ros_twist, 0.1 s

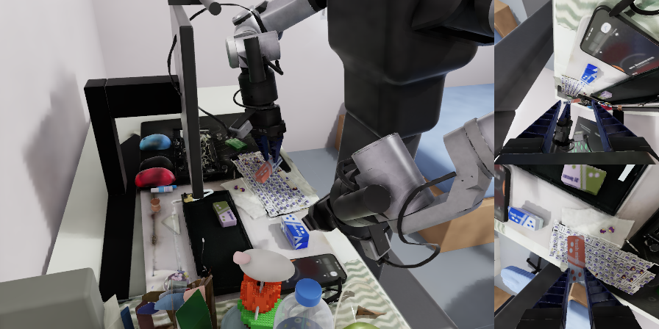R 230 -51 101, -10 20 -97, 47 -85 -23, 27. L 207 200 119, -4 -68 -73, 91 28 -31, 62. Camera 500 722 574, -22 -83 -51, -97 25 1

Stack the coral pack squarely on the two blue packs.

right_twist: {linear: {x: 0.001, y: 0.118, z: -0.003}, angular: {x: 0.18, y: -0.21, z: 0.66}}
right_gripper: {position: 0.000}
left_twist: {linear: {x: -0.007, y: 0.003, z: 0.008}, angular: {x: 0.04, y: -0.26, z: -0.04}}
left_gripper: {position: 0.063}
